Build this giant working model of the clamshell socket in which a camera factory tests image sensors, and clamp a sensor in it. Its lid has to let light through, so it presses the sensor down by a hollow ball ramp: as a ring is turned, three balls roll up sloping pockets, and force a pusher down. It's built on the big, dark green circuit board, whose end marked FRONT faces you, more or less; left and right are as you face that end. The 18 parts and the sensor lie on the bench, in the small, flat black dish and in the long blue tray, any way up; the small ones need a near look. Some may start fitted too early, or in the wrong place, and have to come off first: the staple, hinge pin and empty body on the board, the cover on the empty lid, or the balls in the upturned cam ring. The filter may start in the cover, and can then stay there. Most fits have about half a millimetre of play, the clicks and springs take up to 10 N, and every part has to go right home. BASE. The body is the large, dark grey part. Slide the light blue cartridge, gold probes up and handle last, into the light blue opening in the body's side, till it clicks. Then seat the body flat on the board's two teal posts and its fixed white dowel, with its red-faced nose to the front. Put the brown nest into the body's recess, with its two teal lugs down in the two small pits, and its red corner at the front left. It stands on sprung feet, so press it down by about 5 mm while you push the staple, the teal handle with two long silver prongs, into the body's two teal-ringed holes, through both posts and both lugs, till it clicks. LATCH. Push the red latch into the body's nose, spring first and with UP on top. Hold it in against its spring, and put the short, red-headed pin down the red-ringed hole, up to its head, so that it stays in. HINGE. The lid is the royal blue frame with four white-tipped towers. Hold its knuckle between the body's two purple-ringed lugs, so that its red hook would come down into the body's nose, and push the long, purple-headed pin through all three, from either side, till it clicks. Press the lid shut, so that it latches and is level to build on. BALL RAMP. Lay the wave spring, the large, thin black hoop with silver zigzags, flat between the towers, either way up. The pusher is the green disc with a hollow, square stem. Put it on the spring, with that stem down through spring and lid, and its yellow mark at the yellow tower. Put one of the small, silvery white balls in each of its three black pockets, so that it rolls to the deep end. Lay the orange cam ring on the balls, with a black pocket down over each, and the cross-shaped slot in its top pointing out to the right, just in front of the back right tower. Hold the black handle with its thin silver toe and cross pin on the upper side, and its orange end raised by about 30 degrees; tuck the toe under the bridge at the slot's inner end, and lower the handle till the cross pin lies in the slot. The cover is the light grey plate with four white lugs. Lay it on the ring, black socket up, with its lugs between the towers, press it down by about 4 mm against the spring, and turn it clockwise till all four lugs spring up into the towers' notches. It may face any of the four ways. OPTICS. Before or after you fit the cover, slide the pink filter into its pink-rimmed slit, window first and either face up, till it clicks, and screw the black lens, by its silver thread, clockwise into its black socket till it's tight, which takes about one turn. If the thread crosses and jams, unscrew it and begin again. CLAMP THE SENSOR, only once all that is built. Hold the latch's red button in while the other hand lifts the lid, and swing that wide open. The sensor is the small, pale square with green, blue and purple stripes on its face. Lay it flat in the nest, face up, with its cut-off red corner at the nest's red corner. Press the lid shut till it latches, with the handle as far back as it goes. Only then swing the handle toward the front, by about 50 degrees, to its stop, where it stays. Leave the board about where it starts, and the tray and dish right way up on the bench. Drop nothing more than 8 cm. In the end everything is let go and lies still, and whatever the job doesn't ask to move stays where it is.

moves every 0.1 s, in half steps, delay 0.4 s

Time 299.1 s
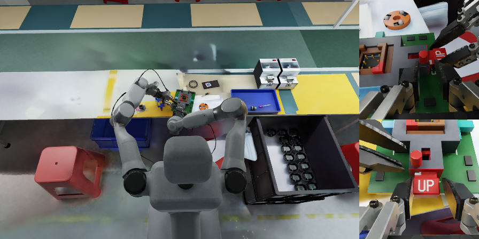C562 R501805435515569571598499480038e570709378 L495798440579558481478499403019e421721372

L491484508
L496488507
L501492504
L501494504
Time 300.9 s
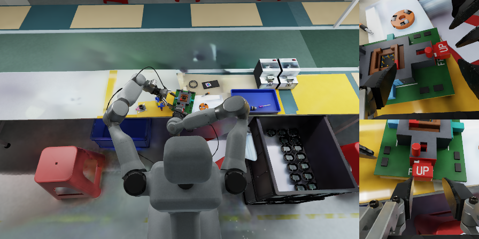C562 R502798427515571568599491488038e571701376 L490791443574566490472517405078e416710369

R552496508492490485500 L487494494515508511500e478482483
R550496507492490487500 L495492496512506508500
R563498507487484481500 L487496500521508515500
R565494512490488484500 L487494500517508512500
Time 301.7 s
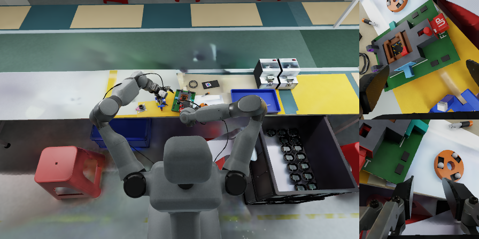C562 R525796430522578558590461518038e585689368 L483786445558581508454541421089e409692361

R576496513490486486500 L490500499515508513500
R580498512488486486500 L490500499516508516500
R578498512488488486500e509458471 L486504498514508515500
R577496514490488486500e498450472 L487506496512510516500
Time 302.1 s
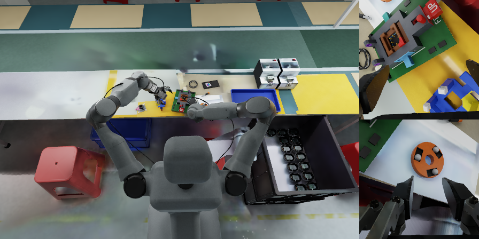C562 R538795431525580554583453532038e593685363 L479786446549586516445545429089e408687358

R581492515490486484500 L483506501514508517500
R558496510493494489500 L494504498509506511500
R554500509492494491500e482460484 L493506496507506511500
R564500510488486490500e460440481 L487508500512508516500
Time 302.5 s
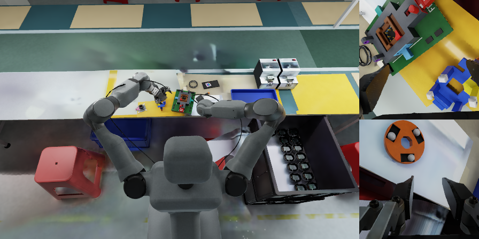C562 R554795433527583549572449548038e598680357 L476786447539589524435545439089e407683356

R588492515490488484500 L487508500514510517500
R563492513495494490500 L495508496507508511500
R556498509492492491500e478474491 L491510495505506512500
R566500510488486490500e471472491 L487512500509508518500
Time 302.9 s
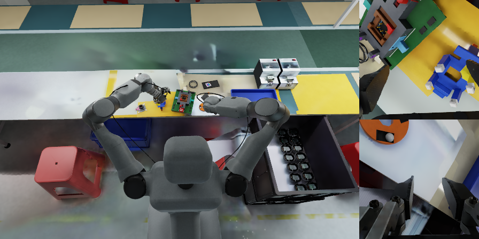C562 R564796434528585545565449557038e597674354 L473786448533590529429544445089e408681355

R583496516490486486500 L490512499511510518500
R560496510495492490500 L493510496507508511500
R554498509492492493500e468482501 L492512498507506513500
R564500510488486492500e456480505 L487514500509508518500
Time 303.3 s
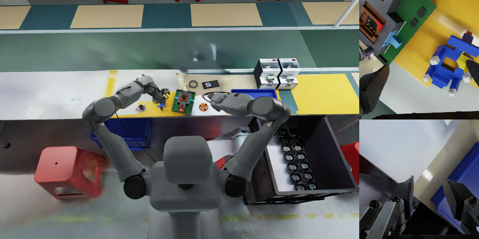C562 R578796436530586541553449568038e592667351 L471787449524591535421539453089e410678354

R587494517490486486500 L490516497509512519500
R560498510492492491500 L493512496505506512500
R553500510492492491500e467498513 L492514498505506512500
R564504510487484489500e465500518 L487518500507510519500
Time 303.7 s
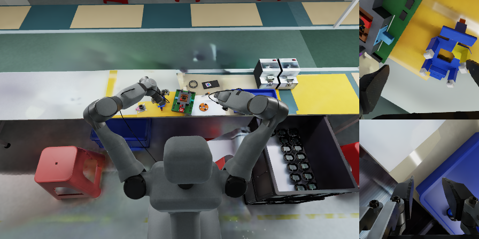C562 R588796437532587537545452575038e588664350 L469789450517590540416534459089e412676354

R582500511485484487500 L490522497508512521500
R582502511485484489500 L490524497508512521500
R577504514485482489500 L489526496505512523500e519504512
R572504512487484489500 L490526497506512521500e517508514
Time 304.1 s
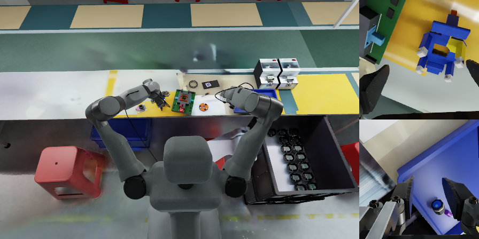C562 R600796439534588534534455583038e583663352 L467791450510589544410527465089e415675355

R572504512487484489500 L497532495504514520500
R574506511483480488500e522532517 L496538492505514525500
R562504509486484491500e526528512 L494534494504510520500
R555506511485484493500 L497524491499506510500e499516510
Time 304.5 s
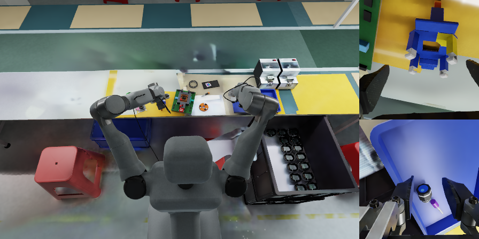C562 R615796441537589528519463591038e581666355 L464794451499587550404514474089e420674357

R557506512482480492500 L495510494e484516505
R554506509488486492500 L501506496
R546506508490486493500 L503504497
R537508503485484493500 L501506496
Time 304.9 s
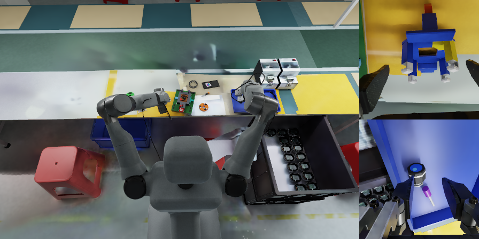C562 R628797442539589522504474596038e584672358 L463799451491584553402501482089e425675360

R536506505487488494500 L499504497
R530504505490490497500e512522508 Le485512502
R524504503490490497500e513520506 Le483514501
R518506503492490498500 L503504497
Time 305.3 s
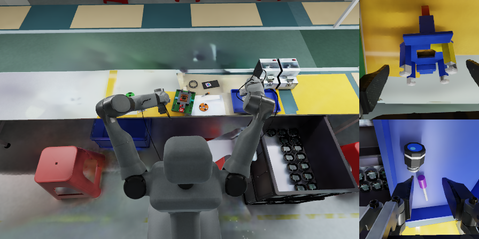C562 R637799443541590517489486598038e584678362 L463800451491584553402500483089e423677361

R513506506492490498500
R514506502490490497500
R518506503490490497500
R516504503493492496500
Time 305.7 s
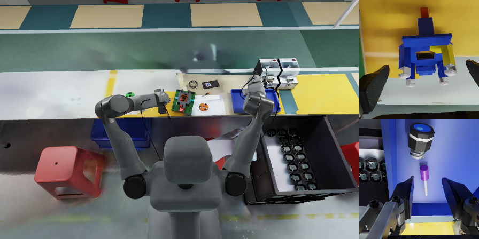C562 R642799444542590514481494598038e585682364 L463800450491585553402500483089e422678361

R510502501 Le487510500
Le487510500
hold
hold
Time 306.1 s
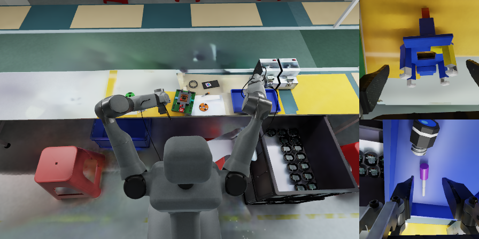C562 R644800445543590511475500597038e585685366 L463800450491585553401500483089e422679361

hold
hold
hold
hold
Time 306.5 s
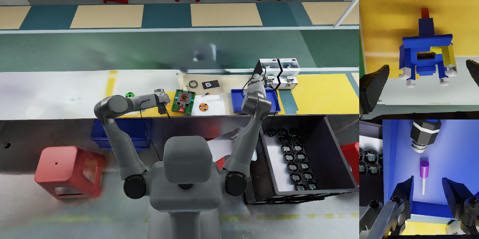C562 R645801445544589511475500597038e585686366 L463800450491584553401500483089e420680361

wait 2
R508518500500502500489 L496516513
R514532502500502500489 L493530521
R515532500499502502493 L493530521
R511526504 L495526517
R508520507 L497520518
R506518506 L496518513
R505514506 L496514511e497524510
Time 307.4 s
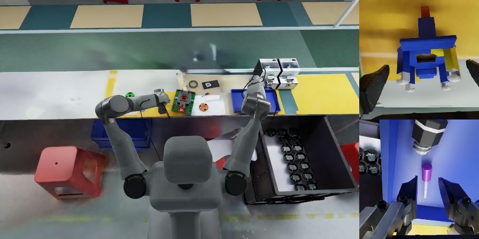C562 R647805444544589510475501597028e586689368 L463804453491585553401500483089e421682363

R505512504 L497514510e493524508
R505514504 L499512510
R505514504 L499510510
R503512503 L498508512
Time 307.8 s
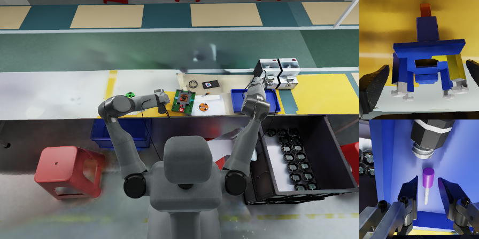C562 R649809445544589510475501597027e587693369 L462808455491585553401500483089e422686365

R501506504 L502506507
R499502504 L501502504
hold
L501498503
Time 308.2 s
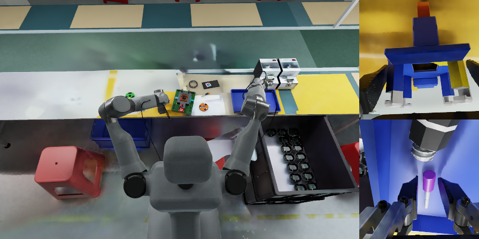C562 R651812445544589510475501597027e588695369 L461811457491585552402500483089e421689366

hold
hold
hold
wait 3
R498500499500500500473 L499500502499498502471
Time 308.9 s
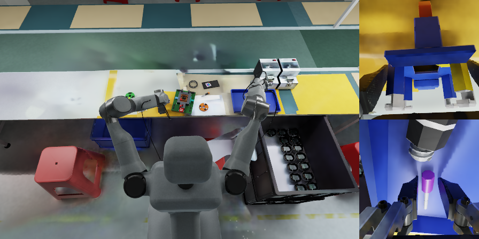C562 R651812446544589510475501597027e588696369 L462811457491585552401500483089e421690366

R498500499500500500473 L499500502499498502471
R501500498501500498484 L500500500500500500480
R501500498501500498487 L501502498500500500485
R501500498500500500487 L499502497500500500485
R501500498500500500487 L501500498498500499485
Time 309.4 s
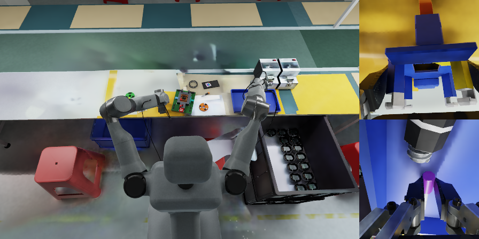C562 R650812446543590511475500597015e588696369 L462811458490585553402500482078e422690366

L500500500
hold
R500464500499496502490 L504454501500502500490
R497426501499492502490 L510406501500506500490
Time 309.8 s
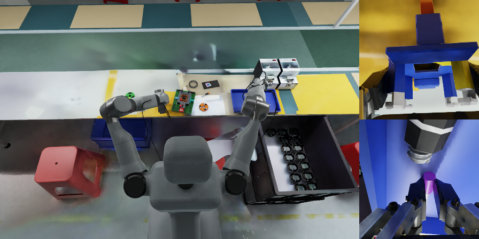C562 R650812446544589511475500597014e588696369 L462811457490585553402500483076e422689366

R497434510501484503490 L534400511504510499490
R489470509501478504490 L551428510504514499490
R485492500498478506490 L561452500500516500490
R494492500501488503490 L541464502500512500490
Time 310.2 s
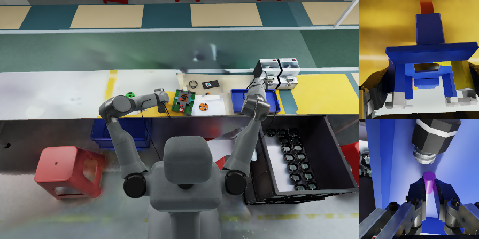C562 R649808445542590511473501596014e588693368 L462807457491585551401499484076e422687365

R492490504501486503490 L548470507501510498490e505502504
R484490505501478503490 L560476508502512501490e512508510
R481488507501478503490 L577476507501514498490
R489492503499486502490 L554484502501510498490
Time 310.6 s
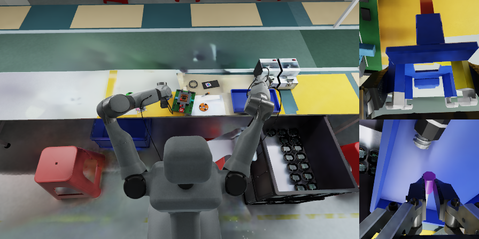C562 R647802446537591516460500592014e588686365 L471793457495585553400499492076e423680362

R486492506501484503490e512486487 L553488506503510499490
R479488508501478503490e514482483 L563494505502512501490
R470490509503478505490 L580494504500514500490e525524520
R476492509501486503490 L553496504500510500490e505528516
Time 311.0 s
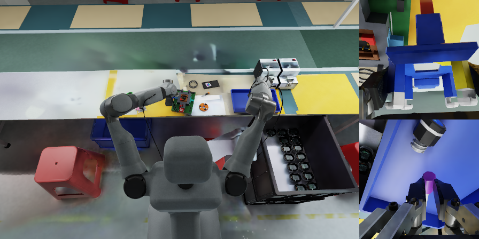C562 R644801447533592521448499585013e589682363 L482789458500584553400500500076e426681364

R477492505502484501490 L553506504501512496490
R469490511503476499490 L566514504503518499490
R463490510502476501490 L575518502502522501490
R479492506502486501490e510490488 L546510502502514501490e508530515
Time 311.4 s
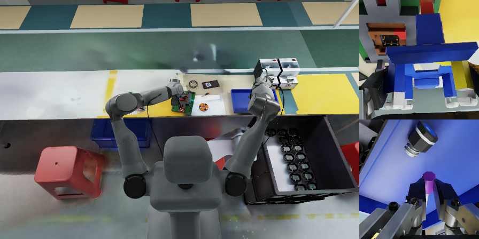C562 R640800448528593526436498577013e590679361 L494788459504584554400499508076e431683366

R468490507503480499490e509486484 L512512502e488534511
R447490515503468499490 L502520501
R428488517503462499490 L503514499
R428488517503462497490
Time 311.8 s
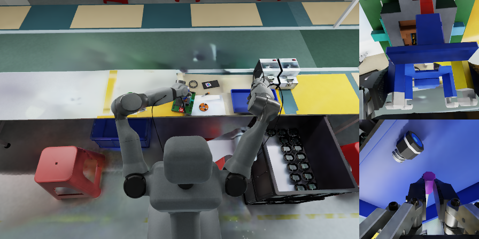C562 R633799449523592530425497566013e589676359 L507790460511583555402499521076e434687369

R428490517504464495490 L503498503e488520505
R426490517502464494490 L501498503e484524505
R450492512501478496490e495490494
R452492514503478497490e497492495
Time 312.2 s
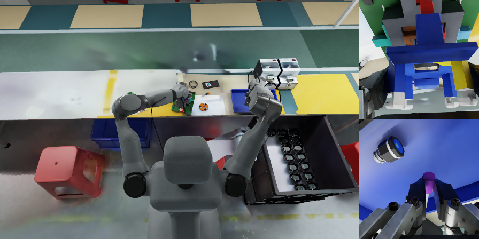C562 R623798451518592536412498547013e589673357 L507793460511583555402499521076e433691370

R438494516502470494490
R446494512501478496490
R445492514501478496490 Le484524503
R440492517500470492490 Le484528505
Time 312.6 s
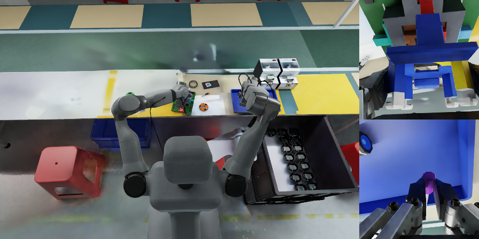C562 R611797454513591540404502527013e585670357 L507793460512583555402500521076e431694371

R445492516501476496490 L503502497
R445494514501476496490e502502501
R438496516500470494490e501504503
R441496515499478497490
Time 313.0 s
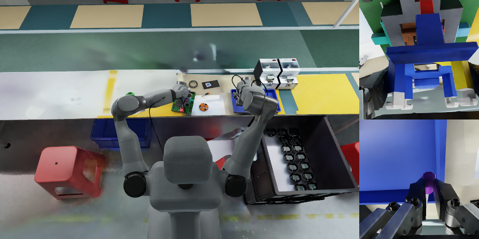C562 R598796456508590542400507505013e582669357 L507793460511583555402500521076e430695371

R443496514499476497490 Le489522503
R436496518497468495490 Le489524503
R449496515499478497490 L503504499
R448496517499478497490e505510506
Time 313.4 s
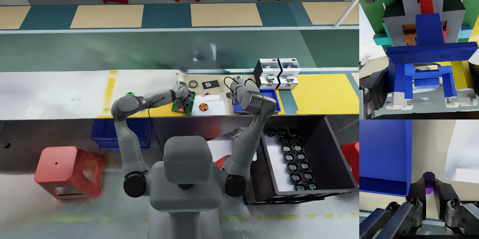C562 R587796458504591542401510488013e579669358 L507792460512583555402500521076e429697371

R440496517497468495490e503514509
R447496517500478500490
R451496516499478502490
R441498515496466501490 Le491516501
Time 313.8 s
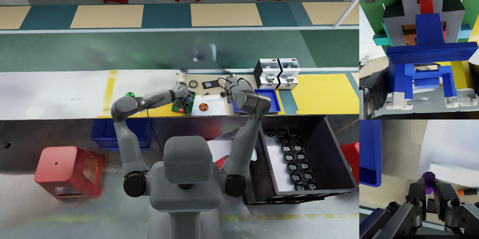C562 R578796460500592540405512472013e576670360 L507793460512583555402500521076e428699372

R431496520497462501490 Le491518501
R437496522499462502490e497524516
R444500518499462504490e505530516
R442498519498464508490
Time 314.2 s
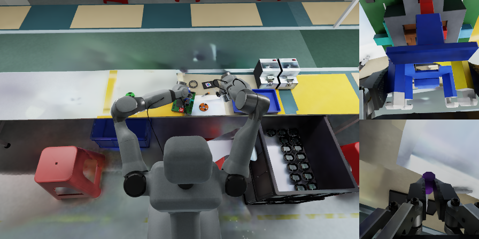C562 R567797461493593536413512453013e576672362 L507793460511583555402499521076e428700372

R450498518498464508490
R452498519500464508490
R474498515500480506490e515528511
R479498514502480507490e520530510
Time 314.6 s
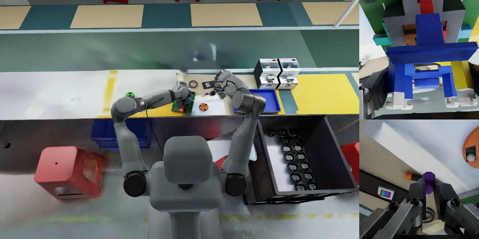C562 R554797463481594530430508429013e574677365 L507793460512583555402500521076e427701372

R469496511503474511490 Le494514500
R478500510502480507490 Le493514502
R484500510502482507490 L503502497
R481498509501478509490
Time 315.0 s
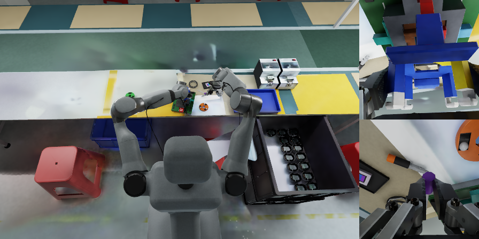C562 R546798465471593523446504416013e574683369 L507793460511583555402499521076e427702372

R484500510502480507490
R490498512503486505490e512528508
R487498508502484507490e514532509
R482498509505478512490
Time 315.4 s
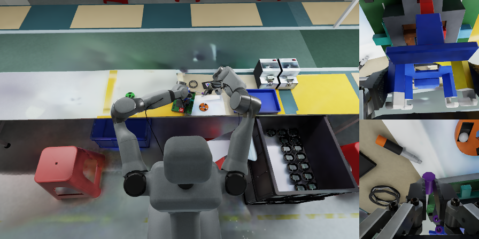C562 R541798466461591518461501408013e575688371 L507793460511583555402500521076e426703372

R487500508505478510490
R498500508503490505490
R501496509
R501494504
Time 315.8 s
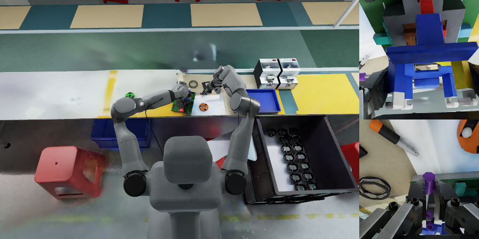C562 R538799466455588512474500403013e576694373 L507793460511583555402499521076e426703372

R499496502
R499496502
R499496502
hold
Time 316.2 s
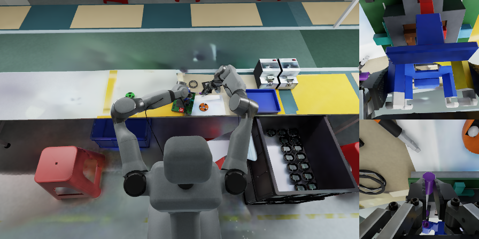C562 R537799467451587510480501402013e576699374 L507793460511583555402499521076e426703372

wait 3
L499508502500498500490
L499514502
L499516502501498498490
L502516501
L500518500
L500516500499498497490
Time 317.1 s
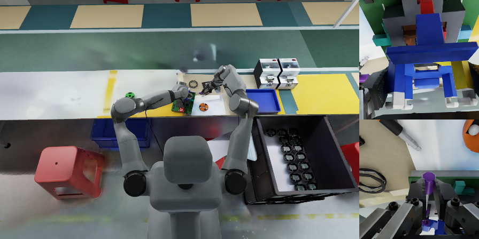C562 R537799467451587510480501402013e576699374 L507793460511583555402499521076e426704372

L499512502
L499506502
hold
Le497510501
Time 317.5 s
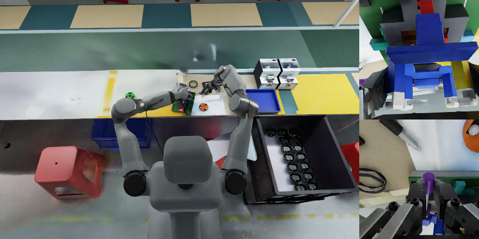C562 R537799467451587511481501402013e576699374 L507796460511583555402500520076e426705372

Le497510501
hold
hold
hold
